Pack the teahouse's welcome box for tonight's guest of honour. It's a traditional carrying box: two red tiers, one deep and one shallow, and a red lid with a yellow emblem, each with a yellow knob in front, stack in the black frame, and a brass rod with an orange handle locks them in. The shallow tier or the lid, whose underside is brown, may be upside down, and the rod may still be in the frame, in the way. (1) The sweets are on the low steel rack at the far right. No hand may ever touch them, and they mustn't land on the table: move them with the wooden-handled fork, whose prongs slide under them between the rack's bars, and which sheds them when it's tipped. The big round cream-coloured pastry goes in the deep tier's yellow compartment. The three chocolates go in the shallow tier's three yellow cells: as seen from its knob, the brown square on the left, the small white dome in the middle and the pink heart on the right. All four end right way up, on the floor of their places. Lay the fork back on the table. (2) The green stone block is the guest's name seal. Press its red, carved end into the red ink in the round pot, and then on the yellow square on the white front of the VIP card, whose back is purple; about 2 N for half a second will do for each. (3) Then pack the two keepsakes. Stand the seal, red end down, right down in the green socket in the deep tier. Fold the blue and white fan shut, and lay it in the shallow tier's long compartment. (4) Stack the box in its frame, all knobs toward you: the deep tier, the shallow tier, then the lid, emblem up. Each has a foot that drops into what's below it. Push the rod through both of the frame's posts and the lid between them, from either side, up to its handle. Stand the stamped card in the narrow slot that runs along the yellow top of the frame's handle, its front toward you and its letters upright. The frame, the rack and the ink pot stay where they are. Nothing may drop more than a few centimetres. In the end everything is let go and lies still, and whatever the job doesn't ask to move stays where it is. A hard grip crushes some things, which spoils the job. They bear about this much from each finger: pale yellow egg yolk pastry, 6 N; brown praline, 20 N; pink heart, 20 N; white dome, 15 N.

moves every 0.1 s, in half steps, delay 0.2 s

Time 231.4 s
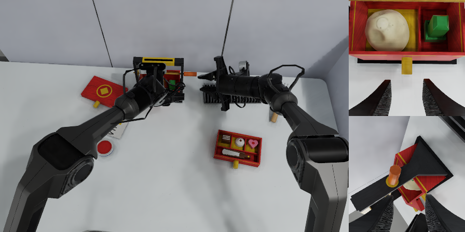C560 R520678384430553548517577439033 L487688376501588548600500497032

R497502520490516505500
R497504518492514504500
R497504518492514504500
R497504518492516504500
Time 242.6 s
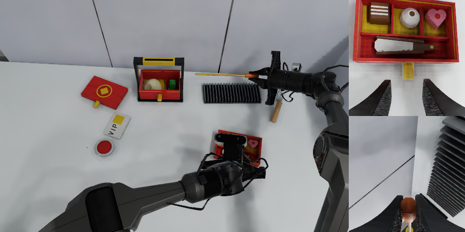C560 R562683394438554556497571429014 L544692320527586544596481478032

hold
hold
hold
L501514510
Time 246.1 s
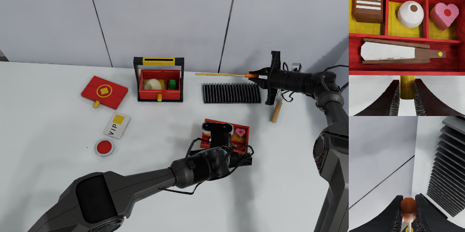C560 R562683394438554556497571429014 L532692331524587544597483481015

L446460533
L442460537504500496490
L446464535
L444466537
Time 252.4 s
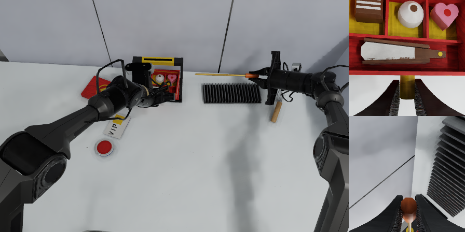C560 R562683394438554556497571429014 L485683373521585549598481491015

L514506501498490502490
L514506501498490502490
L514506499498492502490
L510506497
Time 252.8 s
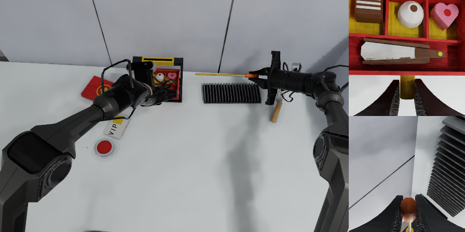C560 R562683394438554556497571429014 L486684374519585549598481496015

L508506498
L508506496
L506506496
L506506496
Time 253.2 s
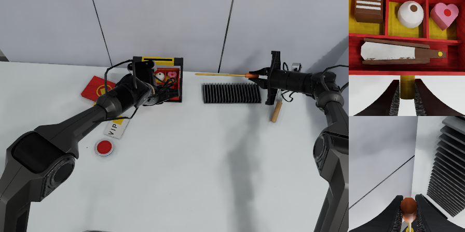C560 R562683394438554556497571429014 L487684374518585549598481498015

L506506496
L506502498
L504500498
hold
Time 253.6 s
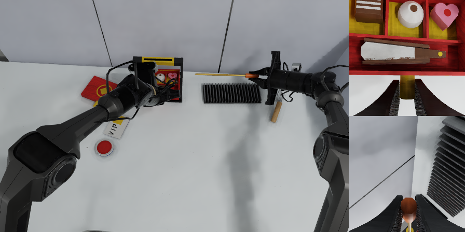C560 R562683394438554556497571429014 L487684374517586549598482498015

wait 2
L499500510
L495500518
L493500526
L494500530
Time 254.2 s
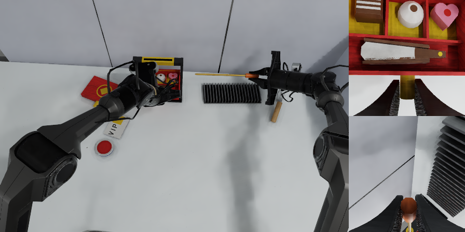C560 R562683394438554556497571429014 L487684375517586549598482498015

L492502532
L492502532500502500490
L491502528
L491502524
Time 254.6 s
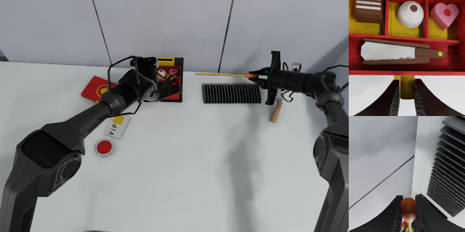C560 R562683394438554556497571429014 L487685379517585550598482497015

L491502519
L491502513
L494506506502500500490
L496510502504500502490
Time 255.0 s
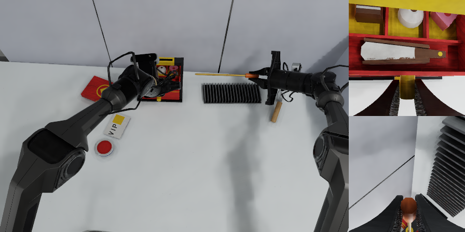C560 R562683394438554556497571429014 L487685382517585550598482496015

L496516502506500502490
L494516504506500502490
L496512504
L496510504
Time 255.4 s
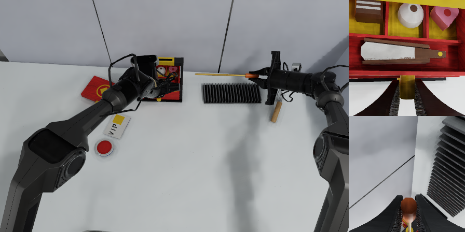C560 R562683394438554556497571429014 L487687383516584551599484495015

L496508502
L498506500
L500506494
L501506490
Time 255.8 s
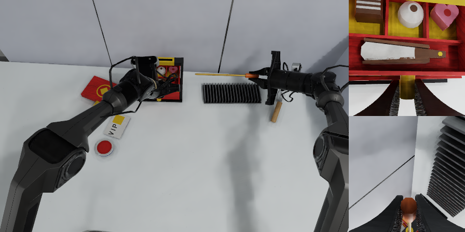C560 R562683394438554556497571429014 L487687383516584552599484495015

L503506488
L505506484
L505506484
L503506486
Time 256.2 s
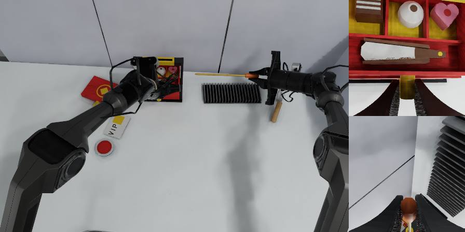C560 R562683394438554556497571429014 L487687382516583553598483496015

L499506490496500500490
L496508494
L496506494494502500490
L494506494494502498490
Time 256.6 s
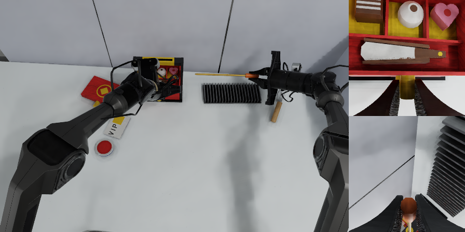C560 R562683394438554556497571429014 L487687382516583553598483496015

L494506496492502498490
L492506500492500498490
L490506503
L490506503
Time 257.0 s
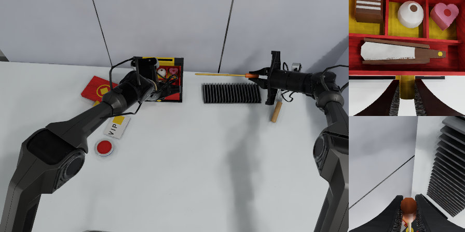C560 R562683394438554556497571429014 L487688381518585550598482496015

L490504503498500500518
L492504502498500500518
L492506502498500500513
L492506502
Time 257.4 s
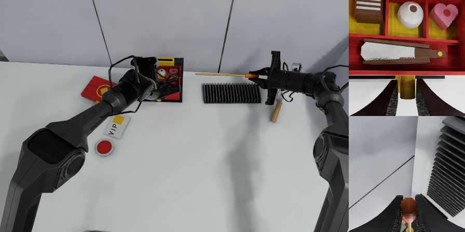C560 R562683394438554556497571429014 L487688382518585550598482496031

L492508500
L494508498
L494492492
L497476484
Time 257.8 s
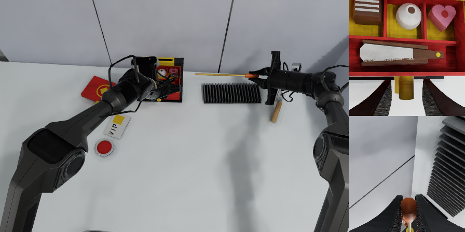C560 R562683394438554556497571429014 L487687382518585550598481496031

L495462478
L493452476
L493458480
L497468482
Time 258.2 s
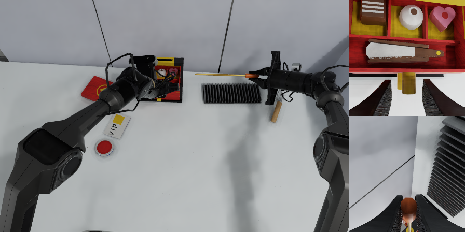C560 R562683394438554556497571429014 L486682380518585550598481496031

L499484486
L501494488
L501498490
L501498490
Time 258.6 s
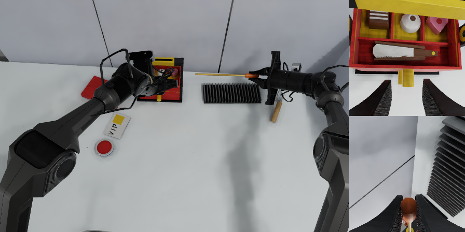C560 R562683394438554556497571429014 L485679379518585550598481497031

L503498490
L503496490
L504496492
L502498496
hold
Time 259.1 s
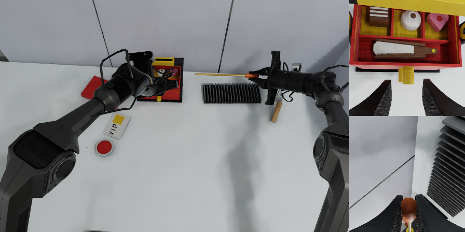C560 R562683394438554556497571429014 L486679378518585549598482496031

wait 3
L470500500502506502500
L440500499502512506500
L450498505504510506500
L437496511506510506500
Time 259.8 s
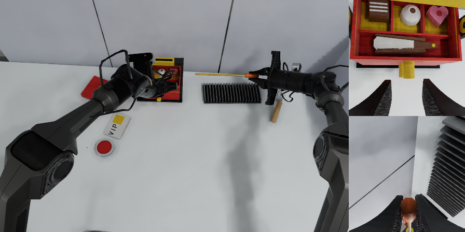C560 R562683394438554556497571429014 L481679376518586548598484492031

L428500510508512506500
L434500505508514506500
L426504508508514506500
L422508508508516506500
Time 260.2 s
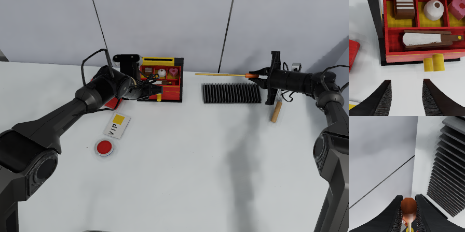C560 R562683394438554556497571429014 L471680376518586548598487486031

L418512506510518505500
L416516506510516507500
L416520506510516507500
L416520506508516508500
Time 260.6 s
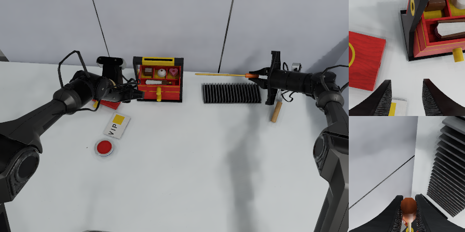C560 R562683394438554556497571429014 L459682375520586548597491477031

L418524506508516508500
L422526506508514508500
L430526508508512508500
L448518509508510506500
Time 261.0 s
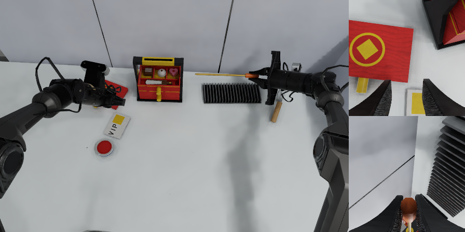C560 R562683394438554556497571429014 L445688374521585548594495467031

L456516508506508504500
L460516506506506504500
L464518506504504504500
L466520506504504504500
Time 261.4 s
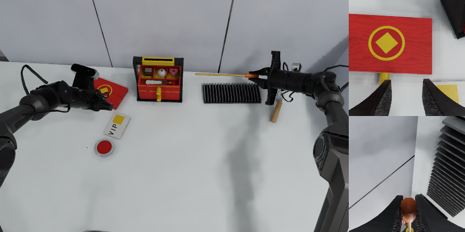C560 R562683394438554556497571429014 L439689374522584549593497462031

L470518506
L476518503
L478520503500500502500
L476522503
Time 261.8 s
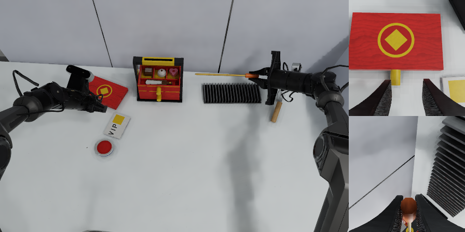C560 R562683394438554556497571429014 L436690375523584550592499460031

L476524503500500504500
L476522501
L482518503
L486516503
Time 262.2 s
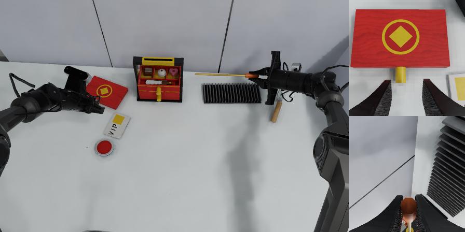C560 R562683394438554556497571429014 L433692374523584550591500459031

L488514503
L488514503
L488512503
L488512503
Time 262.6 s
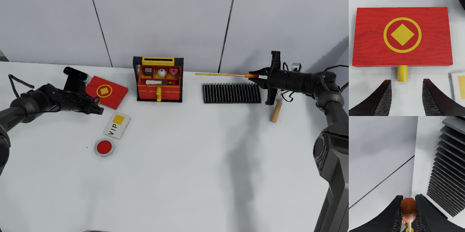C560 R562683394438554556497571429014 L433692374523584550591500458031

L490510503
L494506502
hold
hold
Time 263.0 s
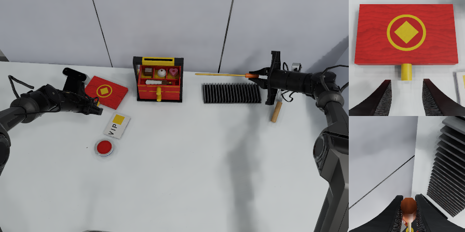C560 R562683394438554556497571429014 L432694375522584550591501459031

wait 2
L506512508
L511524513502502500500
L513534517
L513536521
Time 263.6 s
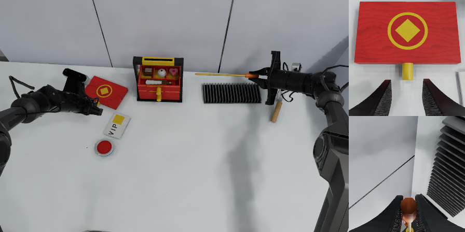C560 R562683394438554556497571429014 L432696375521584549592500460031

L513528521
L515522519
L513512513
L513506509
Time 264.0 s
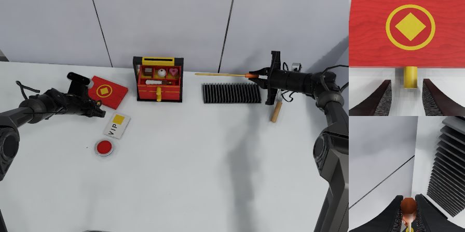C560 R562683394438554556497571429014 L432702378521584550592500460031

L510500507
L510496507
L510494505
L510494503
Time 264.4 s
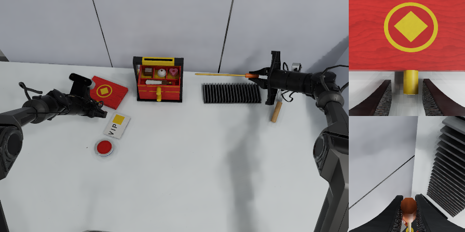C560 R562683394438554556497571429014 L432704378521584550592501460031

L510494503502502500469
L510494503502502500469
L508494504500502500484
L504496504500502500487
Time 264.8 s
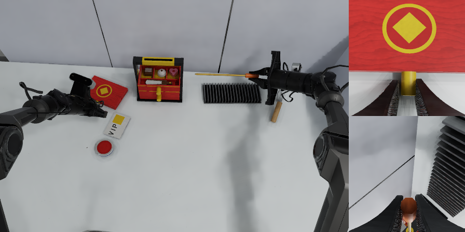C560 R562683394438554556497571429014 L433704378522584550591501459014

L502496502500502500487
L502498500500500498487
hold
hold
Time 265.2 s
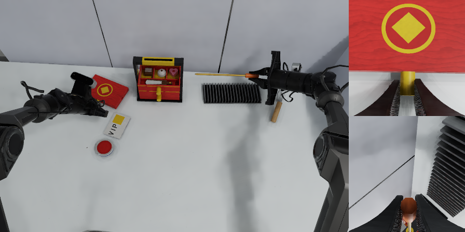C560 R562683394438554556497571429014 L433703379521584550591501459014

L502484498
L500468498
L504444492
L505424490
